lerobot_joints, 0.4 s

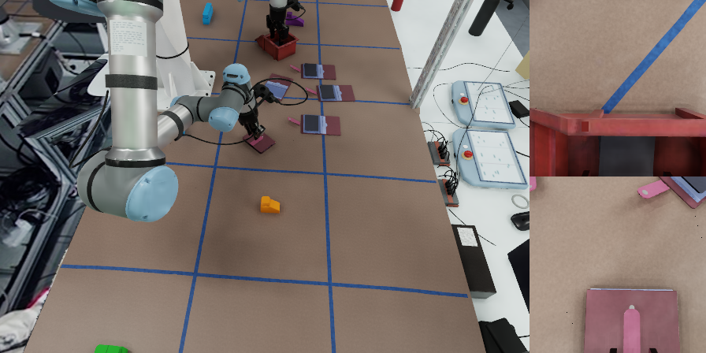R joints 24 -88 115 -64 100 27, 329 -284 59, 14 15 -98, 73 -68 0, 31. L joints -36 -100 -107 -103 -114 -104, 394 340 47, 0 0 -100, 63 -78 0, 65. Camera 407 -1153 1001, -2 59 -81, 100 6 1
{"right_j1.pos": 24.5, "right_j2.pos": -88.5, "right_j3.pos": 115.5, "right_j4.pos": -64.4, "right_j5.pos": 100.4, "right_j6.pos": 27.3, "right_grip.pos": 35, "left_j1.pos": -36.0, "left_j2.pos": -100.2, "left_j3.pos": -107.0, "left_j4.pos": -103.2, "left_j5.pos": -114.3, "left_j6.pos": -104.2, "left_grip.pos": 74}

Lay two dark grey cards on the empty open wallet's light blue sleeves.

{"right_j1.pos": 24.5, "right_j2.pos": -88.5, "right_j3.pos": 115.5, "right_j4.pos": -64.4, "right_j5.pos": 100.4, "right_j6.pos": 27.3, "right_grip.pos": 36, "left_j1.pos": -35.4, "left_j2.pos": -100.4, "left_j3.pos": -105.4, "left_j4.pos": -104.8, "left_j5.pos": -113.9, "left_j6.pos": -104.7, "left_grip.pos": 74}
